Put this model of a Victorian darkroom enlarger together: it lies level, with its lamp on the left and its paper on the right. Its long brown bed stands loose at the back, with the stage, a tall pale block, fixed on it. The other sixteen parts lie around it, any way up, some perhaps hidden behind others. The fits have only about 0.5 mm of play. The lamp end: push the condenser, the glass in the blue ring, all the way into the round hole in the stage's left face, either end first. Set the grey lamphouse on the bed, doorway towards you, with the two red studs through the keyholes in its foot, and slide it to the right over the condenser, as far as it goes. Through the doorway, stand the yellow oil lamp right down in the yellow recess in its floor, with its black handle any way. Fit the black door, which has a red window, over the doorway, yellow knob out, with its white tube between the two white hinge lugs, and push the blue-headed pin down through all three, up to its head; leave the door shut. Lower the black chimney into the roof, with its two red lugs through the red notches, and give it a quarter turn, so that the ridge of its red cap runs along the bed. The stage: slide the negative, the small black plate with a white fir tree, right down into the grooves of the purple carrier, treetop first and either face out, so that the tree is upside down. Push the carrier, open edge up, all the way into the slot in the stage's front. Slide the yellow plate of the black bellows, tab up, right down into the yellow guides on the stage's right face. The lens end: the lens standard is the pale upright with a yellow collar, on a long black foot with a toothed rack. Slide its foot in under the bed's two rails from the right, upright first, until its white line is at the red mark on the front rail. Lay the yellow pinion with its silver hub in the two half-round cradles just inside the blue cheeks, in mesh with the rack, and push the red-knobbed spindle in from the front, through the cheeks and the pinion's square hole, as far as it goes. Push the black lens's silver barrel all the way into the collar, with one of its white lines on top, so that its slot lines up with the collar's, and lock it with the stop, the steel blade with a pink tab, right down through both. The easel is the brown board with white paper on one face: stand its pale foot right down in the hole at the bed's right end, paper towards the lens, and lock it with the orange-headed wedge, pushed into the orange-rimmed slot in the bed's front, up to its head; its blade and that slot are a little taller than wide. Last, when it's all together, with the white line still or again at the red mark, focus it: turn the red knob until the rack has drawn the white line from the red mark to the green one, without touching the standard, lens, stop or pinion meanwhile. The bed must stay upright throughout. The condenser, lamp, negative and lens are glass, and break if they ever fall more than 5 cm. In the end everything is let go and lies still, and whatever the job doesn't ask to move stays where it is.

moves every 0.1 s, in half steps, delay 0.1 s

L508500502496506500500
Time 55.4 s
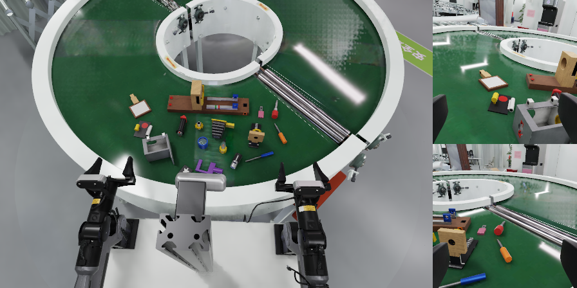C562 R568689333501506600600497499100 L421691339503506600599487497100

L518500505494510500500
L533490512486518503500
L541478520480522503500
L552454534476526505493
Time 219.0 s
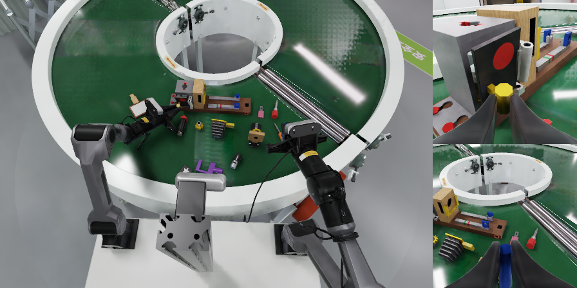C562 R553659350482536592598497521011 L464716408574516565565507424013

L494526496
L494526496
L494524496
L496522496
L496522496
L496522496
L496522496
L496522496
L496522496
L496522496
L496522496
L496522496
L494528496490498508490
L494536496485496515490
L494542496481496519490
L494542496479496521490
L496540494483498517490
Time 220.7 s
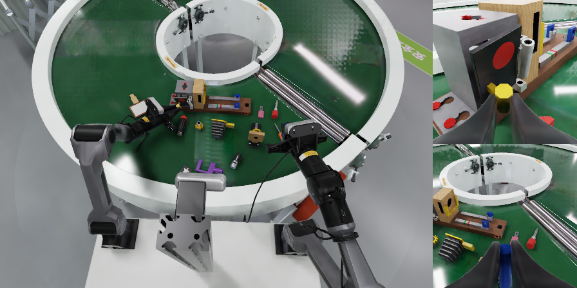C562 R553659350482536592598497521011 L464717408572521566566507425014

L496534494489500513490
L496534494490500510490
L498532494490500508490
L498532494492500508490
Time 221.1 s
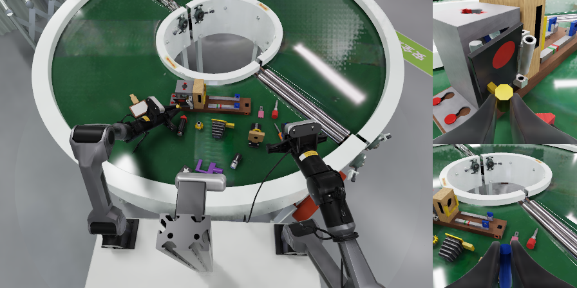C562 R553659350482536592598497521011 L464717408571524566566506425013

L498532494492500508490
L498532494492500508490
L498532494492500508490
L498532492492500508490
L498532492492500508490
L498532494492500508490
L498532494492500508490
L498532494492500508490
L498538494485500517490
L496544494477498525490
L496552494471498531490
L496558492470498535490
L496556494471498527490
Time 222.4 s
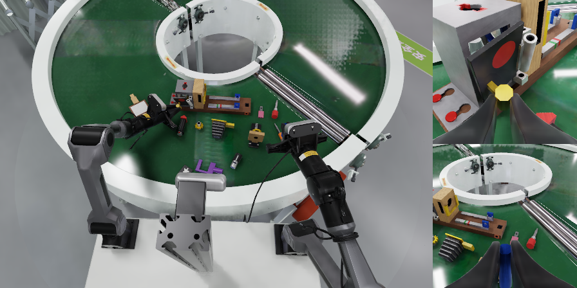C562 R553659350482536592598497521011 L464718409569534564566506425014

L496552494475498521490
L498548494479500515490
L500548494479500511490
L500548494478500509490
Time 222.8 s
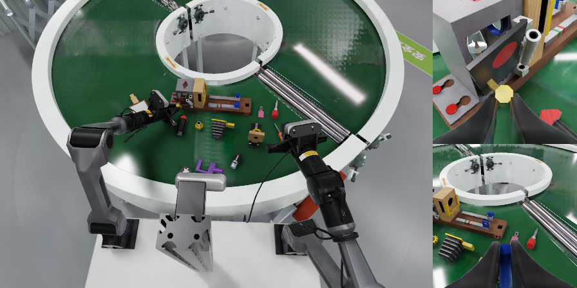C562 R553659350482536592598497521011 L464718410566543561566507425014

L500548496478498507490
L500546496478498507490
L500546498478498507490
L500546496480498505490
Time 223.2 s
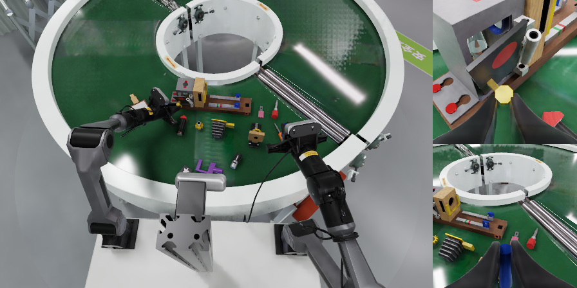C562 R553659350482536592598497521011 L464718411566547559565505424013

L500548494484496505490
L500548492486496505490
L500548490486496505490
L500548490486496505490
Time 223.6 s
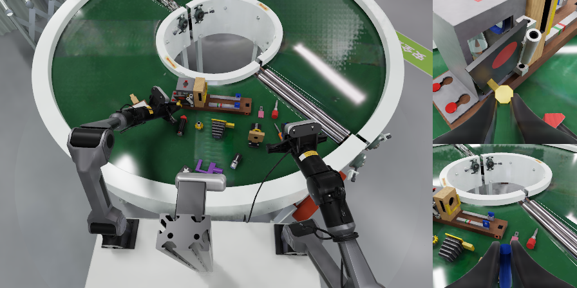C562 R553659350482536592598497521011 L464718411566548558564504424013

L500548490486496505490
L500548490486496505490
L500548490486496505490
L500548490486496505490
L500548490486496505490
L500548490486496505490
L500548492486496505490
L500548490486496505490
L500500500500500500490
hold
L500506498
L498506500
L496500492498500500509
L495496484500500498500
L491494474
L490494468
L495484472
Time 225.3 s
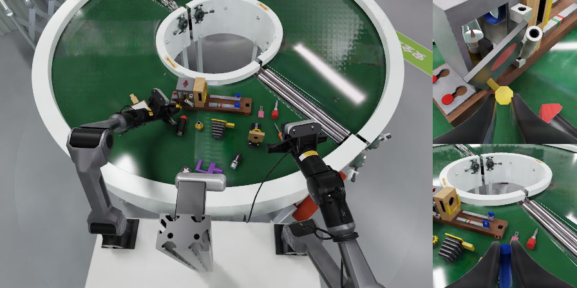C562 R553659350482536592598497521011 L462721409564551557565504424014

L503466480506502492500
L505454486508502492500
L505446488512502489500
L505446488512502489500
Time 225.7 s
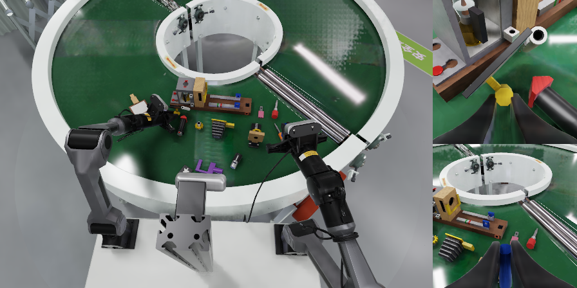C562 R553659350482536592598497521011 L461724405563554556565502424014

L507448488512504489500
L510448494509504488500
L510448498511504487500
L512450499511504487500
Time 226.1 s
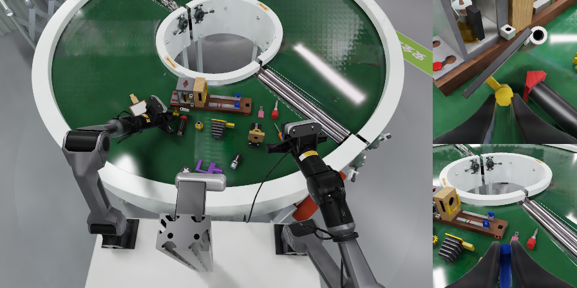C562 R553659350482536592598497521011 L460724403562555556566503425014

L514450499509504488500
L516450501509504488500
L516450501509504488500
L514458501509504488500
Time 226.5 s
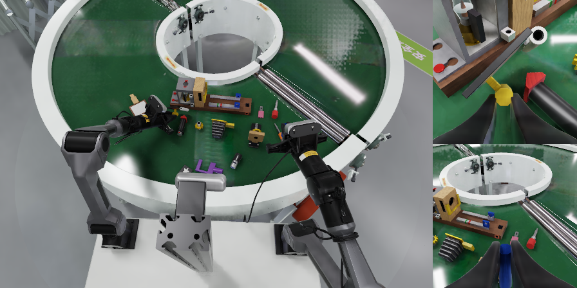C562 R553659350482536592598497521011 L460722403563553557565504424014

L510472502506502490500
L506484502504502494500
L502494500
hold
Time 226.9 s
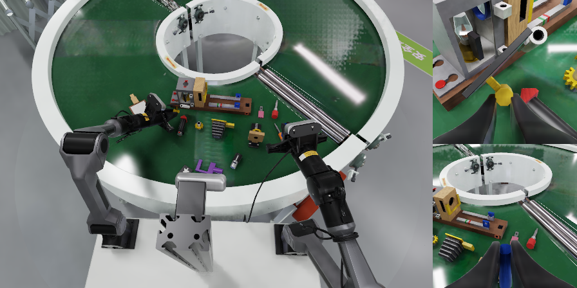C562 R553659350482536592598497521011 L461718403566549557565503424014

hold
hold
hold
L490496494502496504490
L481492487502492508490
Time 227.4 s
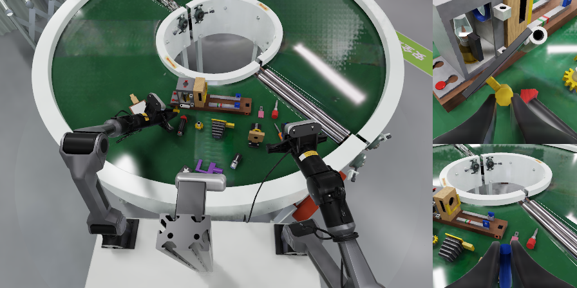C562 R553659350482536592598497521011 L461717403566548558565503424014

L466490494507484514490
L452492504509476522490
L439492519511470527490
L431494529512466531490
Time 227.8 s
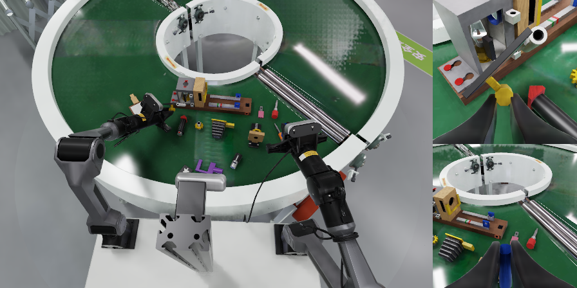C562 R553659350482536592598497521011 L456714403557549566570512430013

L428494533508466534490
L429494531506466536490
L429496527500468536490
L431492529496468538490
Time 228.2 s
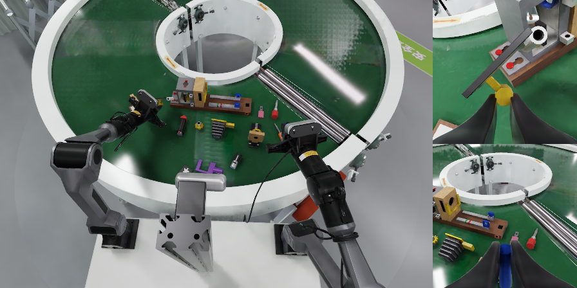C562 R553659350482536592598497521011 L444712408534553578579529446013

L439492523488472537490
L449496514482474537490
L468502504473480529490
L486504499477490519490
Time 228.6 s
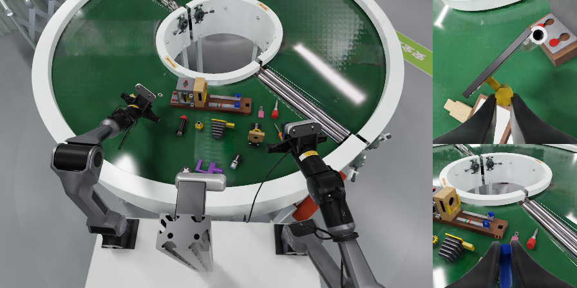C562 R553659350482536592598497521011 L434711411510562577580541457014

L502510490471496517490
L523516485465506514490
L541518480460512510490
L553520477464518506490
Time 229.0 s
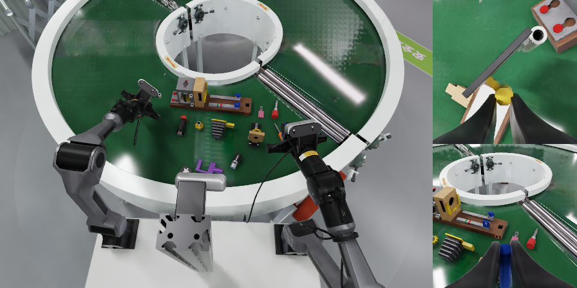C562 R553659350482536592598497521011 L434711409503574567580538454014

L557520477466520502490
L555518479472520501490
L555516479474522499490
L555514481478522499490
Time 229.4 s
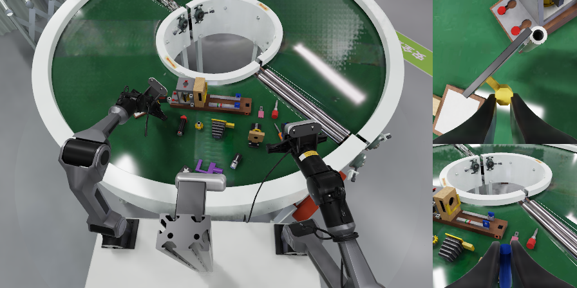C562 R553659350482536592598497521011 L444713406511584553576527441014

L557514481480522499490
L557514483480522497490
L553514483482522497490
L537512486486516501490
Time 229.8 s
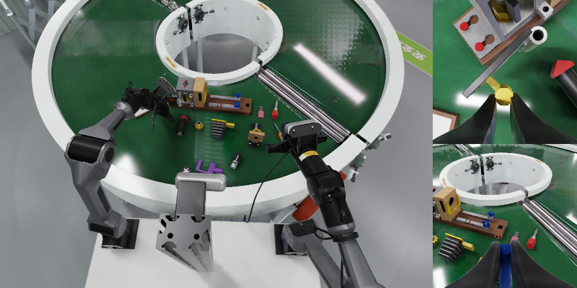C562 R553659350482536592598497521011 L453713405520587544571518432014

L532514490488514503490
L528514495488512503490
L526514497490512502490
L524514495490512502490
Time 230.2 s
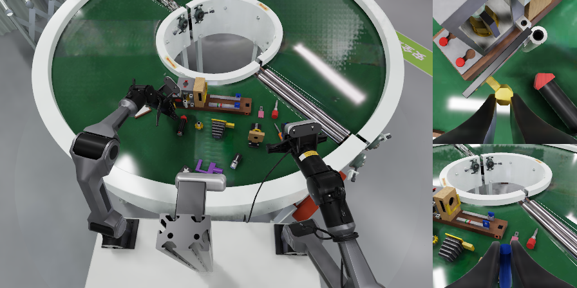C562 R553659350482536592598497521011 L459714405525588540568514428014

L516512493492508502490
L510510496492506504490
L508508500492506504490
L508508504492506504490
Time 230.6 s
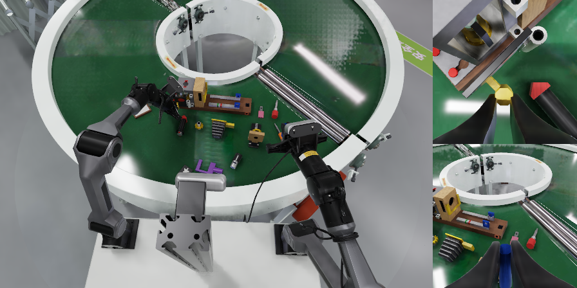C562 R553659350482536592598497521011 L462715406527589538566512426014

L506510504494506504490
L504510498494506504490
L502508494494504504490
L500506490494504504490
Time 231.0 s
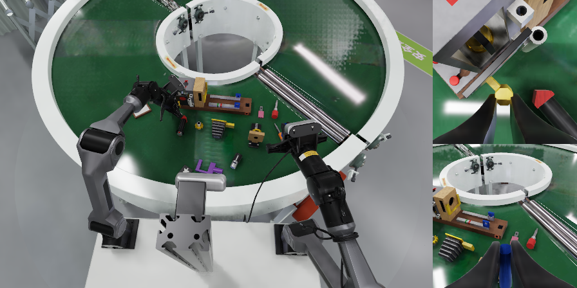C562 R553659350482536592598497521011 L463715408527589537565511425014

L500504490494504504490
L500504490494504506490
L500506490494504506490
L498506490496504504490
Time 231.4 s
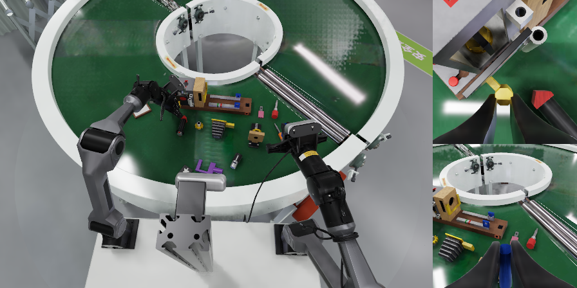C562 R553659350482536592598497521011 L463715408527589536565511425014

L498504494
L498504496
L498502496
hold
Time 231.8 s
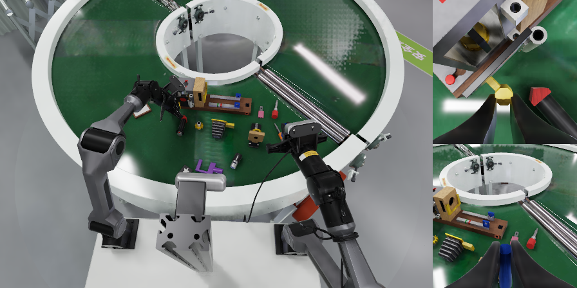C562 R553659350482536592598497521011 L463716408527590535564511424014

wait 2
L500504500
L500506504498500500490
L500506506
L500504510
L501500512
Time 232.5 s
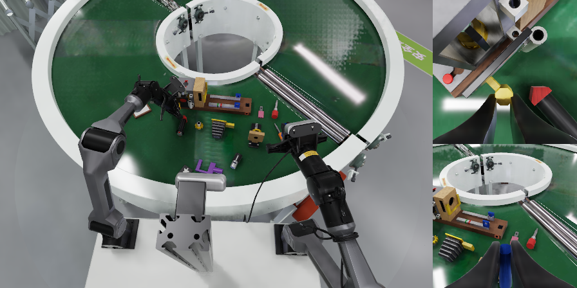C562 R553659350482536592598497521011 L463717407526590534564510424014

L499496514
L499496512
L498498508
L496500506
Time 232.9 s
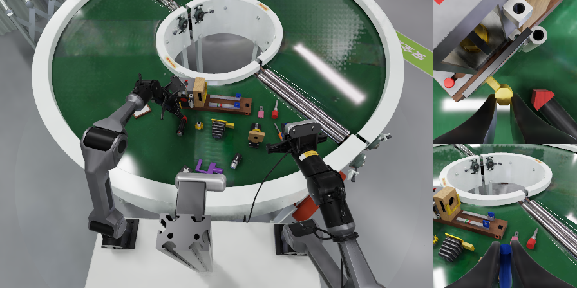C562 R553659350482536592598497521011 L463717409527590534563510423014

L496502506
L496502506
L496502506
L496502506
L496500506
L496498506
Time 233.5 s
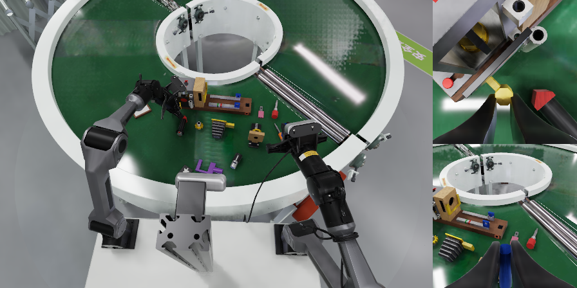C562 R553659350482536592598497521011 L463718409526591533563510423014

L498498504
L500498504
L498498504
hold
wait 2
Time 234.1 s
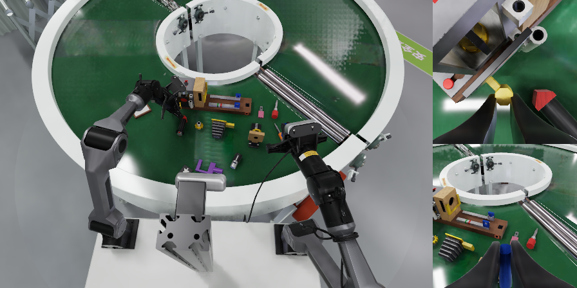C562 R553659350482536592598497521011 L463718409526590533563510423014

L500500496
L499500488
L497500488
L500494490
L502488492
L504484492
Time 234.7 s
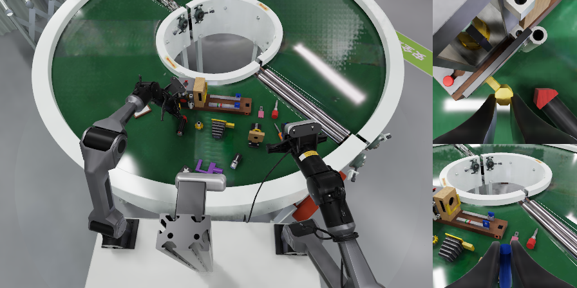C562 R553659350482536592598497521011 L463719408526590534563511423014

L504482492
L504484492
L504486492
L504488494
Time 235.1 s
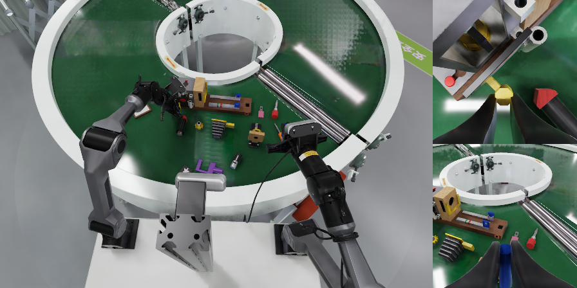C562 R553659350482536592598497521011 L463718409526590535563511423014

L504490496
L502490500
L500494502
L500498504
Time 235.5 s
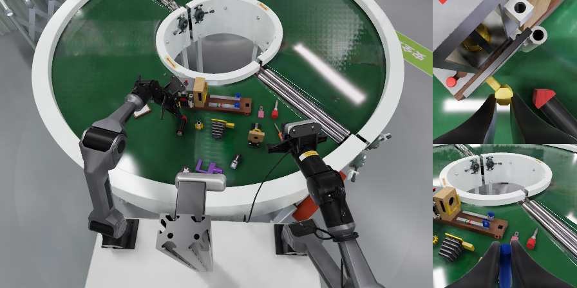C562 R553659350482536592598497521011 L463717409527590535563511423014

L500502504
L500504502
L500508498
L500510496
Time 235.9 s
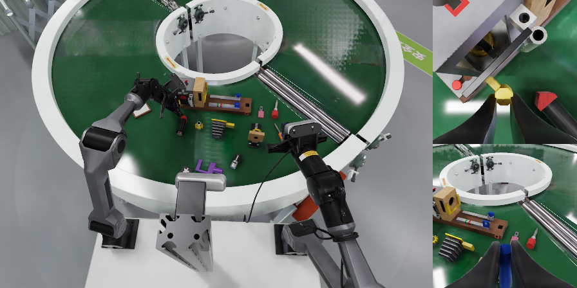C562 R553659350482536592598497521011 L463715410527590535563511423014

L500510496
L500510496
L500510498
L500506498
hold
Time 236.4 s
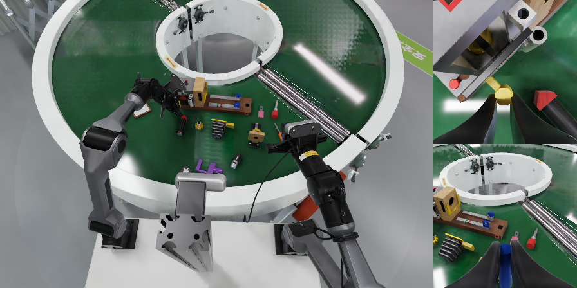C562 R553659350482536592598497521011 L463716409527590534563510423014

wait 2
L502500502
hold
L500502502
L500504502
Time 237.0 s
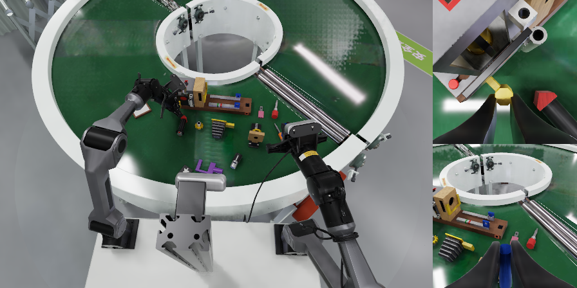C562 R553659350482536592598497521011 L463716409527590534564510423014

L500506502
L500506500
L500506502
L500506502
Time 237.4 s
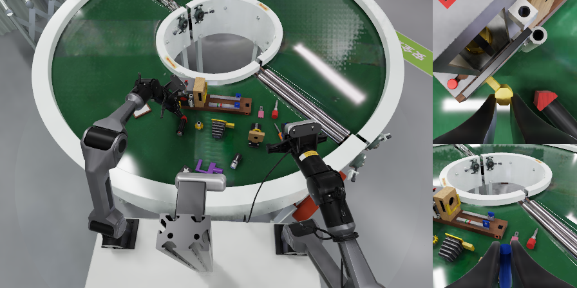C562 R553659350482536592598497521011 L463717409527590534564510423014

L500506502
L500504502
L500504502
L500504502
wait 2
L500504498
L500504498
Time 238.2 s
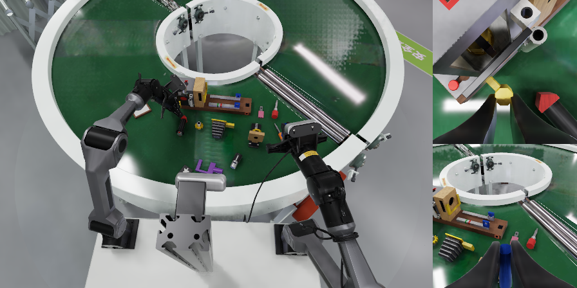C562 R553659350482536592598497521011 L463717410527590534564510424014

L500504498
L500504496
L500504496
L500504498
L500502498
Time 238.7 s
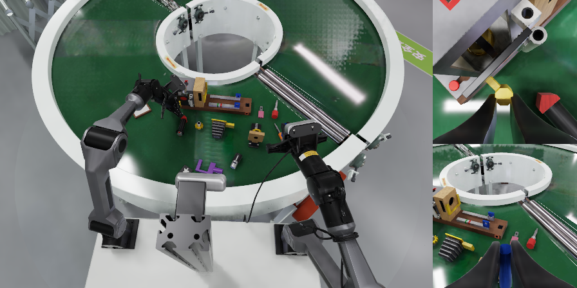C562 R553659350482536592598497521011 L463717410527590535564511424014

hold
L500504498
L498504498
L500504498496500500490
L500502500
L500502500494500500490
L500500502492502500490
L502500502492500500490
L502500502492500502490
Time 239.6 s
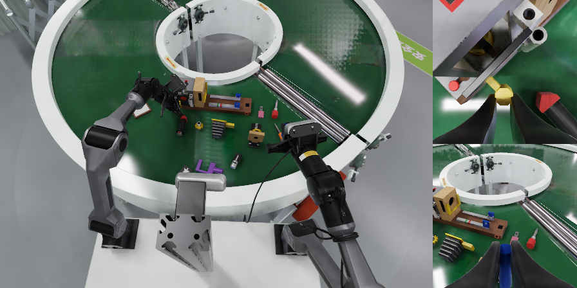C562 R553659350482536592598497521011 L463717410527591533563509423014

L502500504492500500490
L500500504494498500490
L500500504494498502490
L500500506494498502490
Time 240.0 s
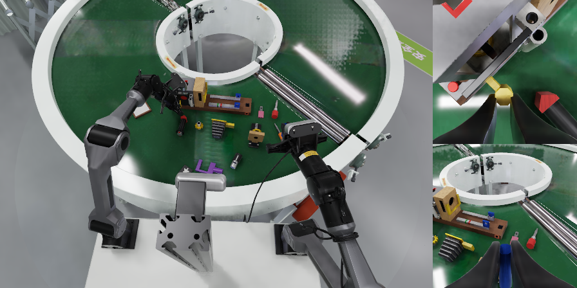C562 R553659350482536592598497521011 L463717411527592529563506423014

L500498506494498502490
L500498506494500502490
L498500504494500502490
L498498504494498502490
